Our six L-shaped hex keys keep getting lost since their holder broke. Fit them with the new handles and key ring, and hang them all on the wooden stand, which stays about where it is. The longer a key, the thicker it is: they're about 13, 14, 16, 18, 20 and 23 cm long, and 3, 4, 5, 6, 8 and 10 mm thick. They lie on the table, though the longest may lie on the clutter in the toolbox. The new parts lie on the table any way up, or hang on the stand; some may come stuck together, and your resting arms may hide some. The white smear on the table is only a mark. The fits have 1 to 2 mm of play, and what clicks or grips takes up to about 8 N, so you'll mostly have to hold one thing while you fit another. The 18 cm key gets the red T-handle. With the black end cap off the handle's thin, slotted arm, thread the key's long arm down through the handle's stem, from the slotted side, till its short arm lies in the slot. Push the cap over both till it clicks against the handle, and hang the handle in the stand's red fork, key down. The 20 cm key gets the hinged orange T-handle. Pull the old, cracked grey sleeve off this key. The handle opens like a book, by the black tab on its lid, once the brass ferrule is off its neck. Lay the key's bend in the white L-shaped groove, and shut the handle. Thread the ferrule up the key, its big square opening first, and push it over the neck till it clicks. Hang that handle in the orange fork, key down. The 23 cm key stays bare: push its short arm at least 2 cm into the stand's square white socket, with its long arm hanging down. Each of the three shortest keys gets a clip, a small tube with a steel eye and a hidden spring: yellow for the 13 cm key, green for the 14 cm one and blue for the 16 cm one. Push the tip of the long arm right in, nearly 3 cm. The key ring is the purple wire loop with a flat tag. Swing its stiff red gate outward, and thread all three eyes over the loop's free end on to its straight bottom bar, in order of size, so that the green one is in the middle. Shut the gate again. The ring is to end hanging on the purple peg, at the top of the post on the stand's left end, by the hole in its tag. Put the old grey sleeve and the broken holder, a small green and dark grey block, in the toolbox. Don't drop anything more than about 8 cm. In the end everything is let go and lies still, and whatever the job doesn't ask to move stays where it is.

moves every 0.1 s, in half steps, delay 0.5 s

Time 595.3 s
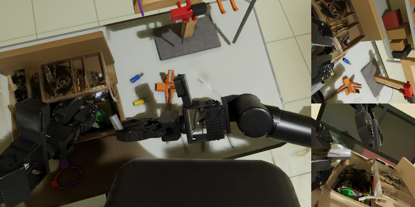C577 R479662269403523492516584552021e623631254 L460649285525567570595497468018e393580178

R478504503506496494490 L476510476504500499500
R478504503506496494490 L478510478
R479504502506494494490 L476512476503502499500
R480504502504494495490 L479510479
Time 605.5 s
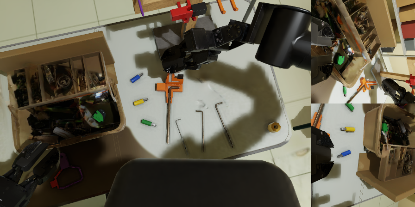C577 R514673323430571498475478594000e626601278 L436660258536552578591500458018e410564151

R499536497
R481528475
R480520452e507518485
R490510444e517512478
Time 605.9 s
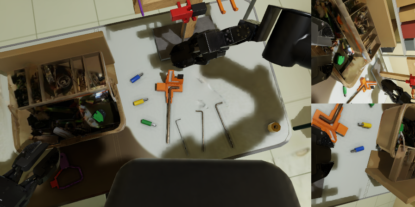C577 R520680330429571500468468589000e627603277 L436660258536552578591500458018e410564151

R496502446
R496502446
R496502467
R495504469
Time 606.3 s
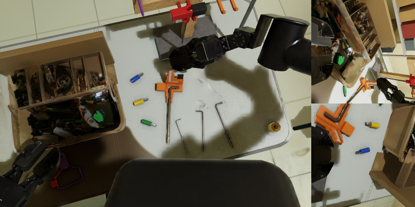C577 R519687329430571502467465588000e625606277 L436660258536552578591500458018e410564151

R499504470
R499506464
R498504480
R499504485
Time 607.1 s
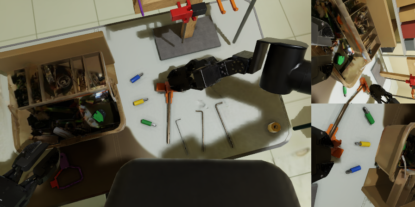C577 R518689313429571501467465588000e630606271 L436660258536552578591500458018e410564151

R501506492
R499506489
R501506492
R500504494
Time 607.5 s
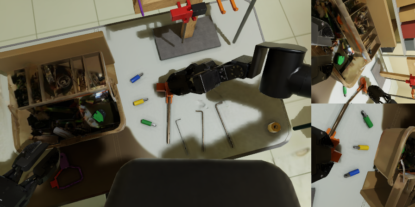C577 R518690310429571501467465588000e631606270 L436660258536552578591500458018e410564151

hold
hold
hold
hold
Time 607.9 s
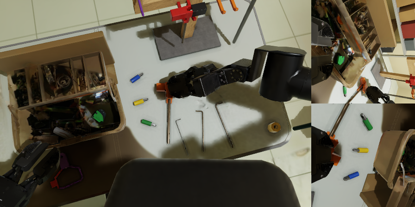C577 R518691308429571501467465588000e631606270 L436660258536552578591500458018e410564151

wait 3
R501502498
R500504494
R501504492
R499506489
R499506489
R499506489
R500508494
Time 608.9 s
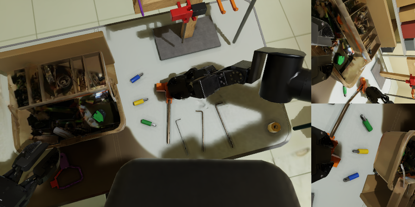C577 R518691308429571502467465588000e631607270 L436660258536552578591500458018e410564151

R501510498
R501510498
R500512500
R501516498
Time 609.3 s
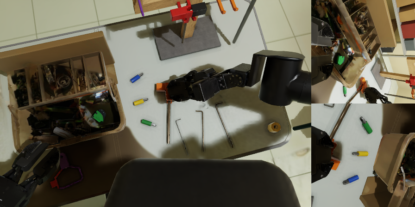C577 R518693306429571502467465588000e631607269 L436660258536552578591500458018e410564151

R503518497
R500500500500500500500
R500500500
hold
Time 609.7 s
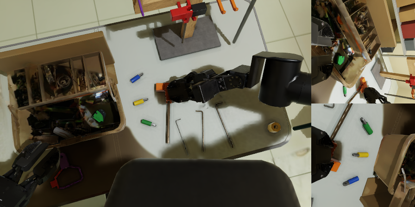C577 R518694306429570502467465588000e631607269 L436660258536552578591500458018e410564151

hold
hold
R505496497 L511500504500504500529
R511492497 L522500509497506501529
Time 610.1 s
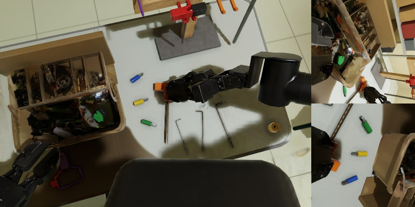C577 R517694306428570502468464587000e631608269 L436660258536552578591500458018e410564151

R513488498 L530498512497508503522
R509484497 L530498512499508504509
R508482496 L528500511499508504500
R509482499 L529500509499508504500
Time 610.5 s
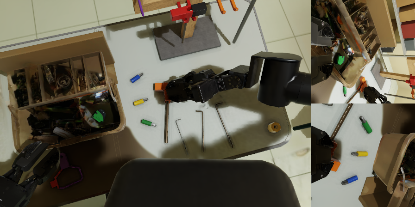C577 R517694306428570502468464588000e631608269 L436660258536552578591500458021e410564151

R509482499499502502500 L528498511499508504500
R506484500 L523500507497506501500
R499490489498502499500 L522500509497506501500
R496494480497504497500 L524500510499506504500
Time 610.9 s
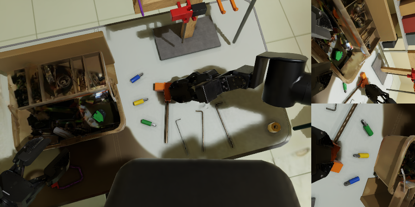C577 R520692305429570502467465588000e633606268 L442660260539554575588501453045e408565153

R492494472497506497500 L530498512499508504500
R493498470495506496500 L530500512499508504500e484502524
R493498468495506496500 L529498514499508504500e481502526
R493498470496506499500 L530500510497508503500
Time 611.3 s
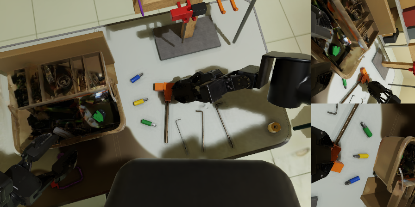C577 R522690304429570502468466589000e635604267 L447660262542555572586502449046e406566155

R493498468494506498500 L529500509497508503500
R497500476495504496500 L523500507497506501500
R493498477497504497500 L522500511499506502500
R491498474496506499500 L523502514499508504500
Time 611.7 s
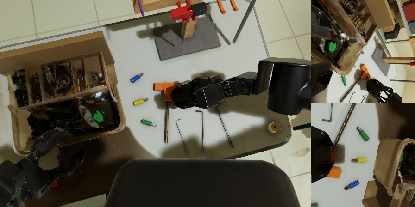C577 R521690299432573503471470591000e635603266 L452660264543557570583504445046e404567158

R489498467494506498500 L527500515499510504500
R491500470495506496500 L527500515499508504500
R489498469495504496500 L527500515499508504500
R489498469496504499500e495516494 L529500515497510503500
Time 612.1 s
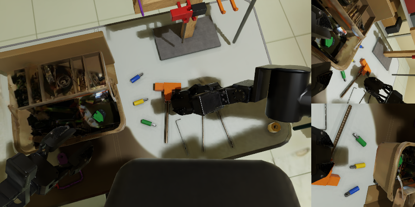C577 R521690294434575503475473593000e635604266 L457661266546559566580504441046e401568162

R490498472496506499500e496518492 L529502515499510504500
R492498479496506499500 L521500513499506502500
R490496478496504499500 L519502512499506502500
R491498476497506497500 L520504515499508504500
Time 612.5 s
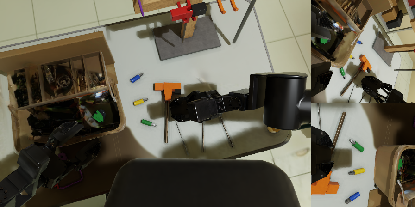C577 R520691288436577503478478595000e635605266 L462661268548562562577506436046e398572166

R490498472495506496500 L522506517499510504500
R488496471494506498500 L522506517499510504500
R490496474496506499500 L522506517497508503500
R490498472497506497500 L522506517497508503500
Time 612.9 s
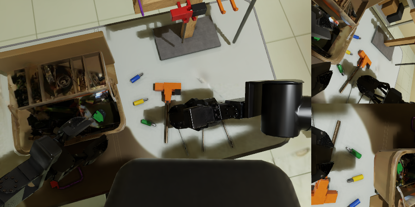C577 R519691283438578503482481596000e634608265 L467662271550564559573506432046e395576172

R490498472495506496500 L521506519498510506500
R490496480 L515504513499506504500
R491498482498504499500 L514504515499506502500
R493500477496506499500 L514508515499508504500
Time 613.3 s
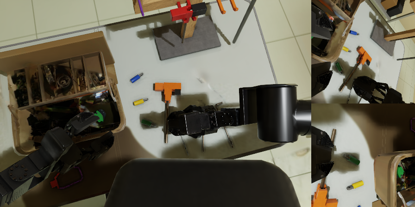C577 R518692277440580503486486598000e632610266 L471664274552566554568507427046e393580179

R490498472494506498500 L518508516499510504500
R491498474495508496500 L518508516499510504500
R490498474497506497500 L516510516496508505500
R490498474496506499500 L518508516496508505500
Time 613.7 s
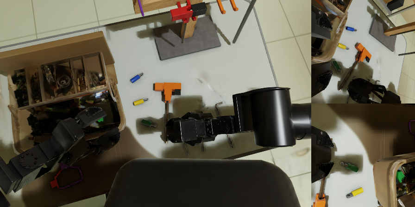C577 R517692272443582503489489599000e629614266 L475665276553568550564507423046e391584187

R490498474494506498500e481534486 L517506518499510504500
R493498483496506499500e485528487 L513504512499506502500
R491502482498506499500 L512508514499508504500
R493508481497506497500 L516510516496510505500
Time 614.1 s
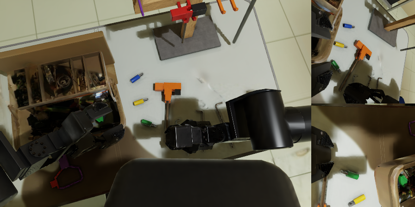C577 R516693266445584502494493600000e626618266 L479667279554570546558508419046e391587194

R491510474495506496500 L519510521498512506500
R493512481497508497500 L519510519498512506500e509528543
R493512477494506498500 L519512519498512506500e511528543
R495510484496504499500e489508501 L517508514497508503500
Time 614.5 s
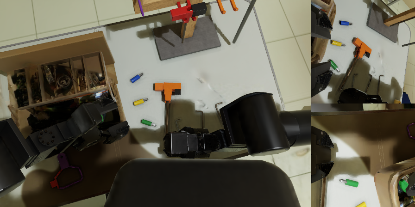C577 R515693261447585502497496600000e623624264 L482669282555573541553508416046e391590202

R497512497e495498509 L515510513496510505500
R497516503 L515512518498512506500
R499518502 L517512520498512506500
R500518500 L515516518496512507500
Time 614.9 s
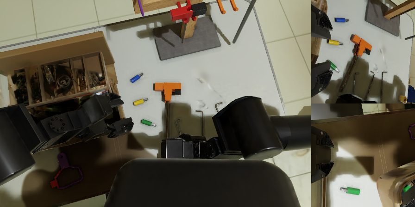C577 R513695256449586501501499600000e620629262 L485671285555576535546508411046e392594211

R499518502 L517514518496514507500
R499510502 L517516520496512505500
L514516521499510504500
L513518519498510506500
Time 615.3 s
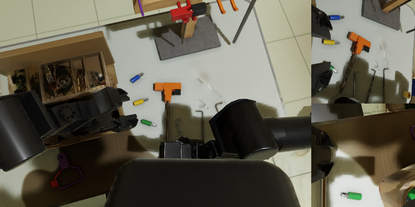C577 R513698254450586501502500600000e619630262 L489673288555578529538507408046e395597219

L515518519496510505500
L515518519496510505500
Re499494510 L513518519498510506500
Re498494512 L510514514499508504500
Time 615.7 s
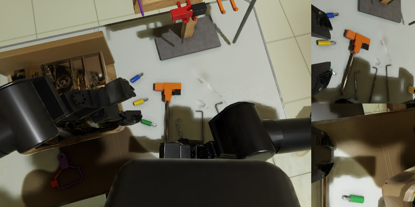C577 R513701254450587501502500600000e619630262 L492676292554581522530506405046e398599228

L510514516497506503500e519514521
L511516518497508503500
L514518521499508504500
L512518521499508504500
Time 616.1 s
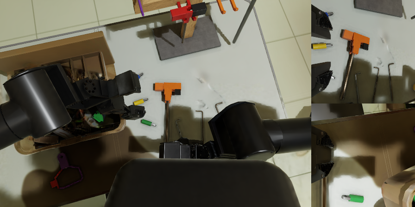C577 R513700254450586501503500600000e619630262 L495680296553583517523505403046e402600235

L513518519497508503500
L512518521497508503500
L510518520499508504500
L508514515499506504500
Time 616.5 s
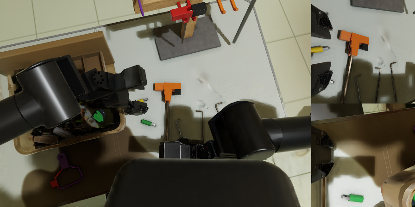C577 R513701254450586501503500600000e619629263 L498683299552585512517504402046e406602240

L508514513499506504500
L508512513499506502500
L508512513499504502500
L506512513499504504500
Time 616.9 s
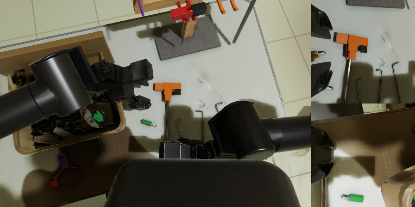C577 R513700254450586501503500600000e619629263 L500686303550586508511503401046e411603246

L507510511
L505508510499504502500
L504508508
L504508508497504501500
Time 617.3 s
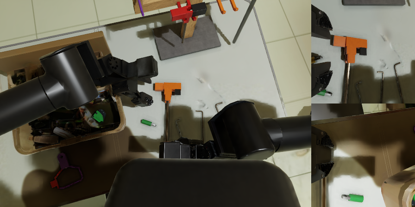C577 R513700254450586501503500600000e619629263 L502689306549587505507502400046e414604250

L502508507
L504508508
L505506506499502502500
L505508506
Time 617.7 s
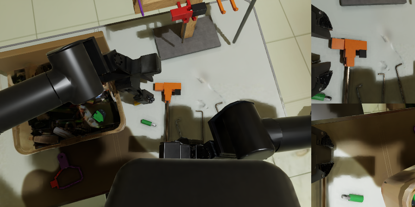C577 R513700254450586501503500600000e619629263 L503690308548588504504502400046e417604252

L502506507499504502500
L502506507
L505506506499504502500
L503508505
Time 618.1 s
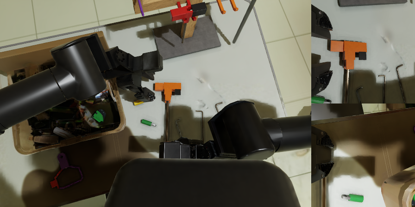C577 R513700254450586501503500600000e619629263 L504692310547588502503501400046e419604254

L502508507
Re497496510 L503506505499502502500
Re497496510 L504504501
hold
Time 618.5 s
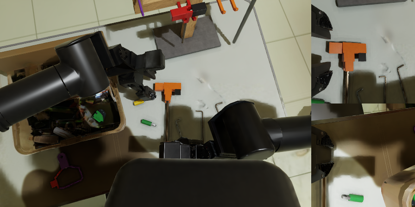C577 R513700254450586501503500600000e619629263 L505693311546589500500500400046e421605256

hold
hold
hold
L500508500
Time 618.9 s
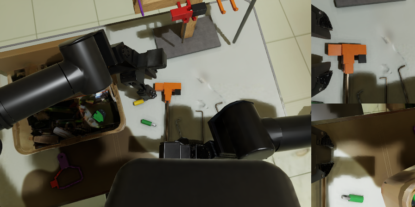C577 R513700254450586501503500600000e619628264 L506694312546589499499500400046e423605257

L502514501501498498500
L504518499
L505516497
L504514499500498500500
L503508499
L503508499
